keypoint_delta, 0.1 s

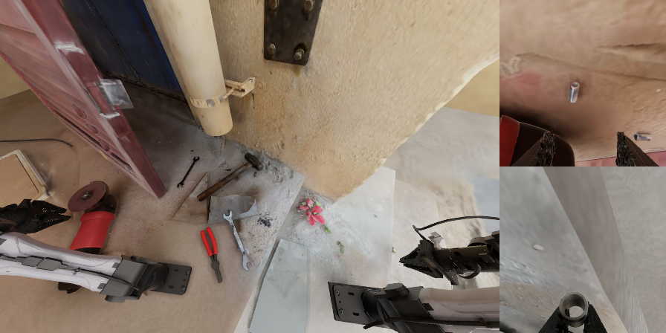R 513 620 13, -42 91 -2, 56 25 -79, 13. L -717 486 156, 17 93 34, -76 -10 65, 39. Camera 849, -4 81 58, 100 5 0

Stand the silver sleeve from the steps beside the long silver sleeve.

R428453534532509533536511550 L502512498503493512516491513
